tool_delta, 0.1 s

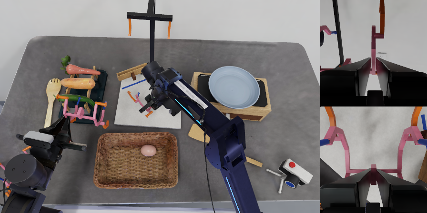R 10 775 440, -12 97 23, 74 -6 67, 8. L -243 591 278, 17 10 98, -99 0 17, 6. Camera 860, 3 88 48, 100 -4 0

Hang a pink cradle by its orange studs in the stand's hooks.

R523498466481509453492 L500500500500500500494
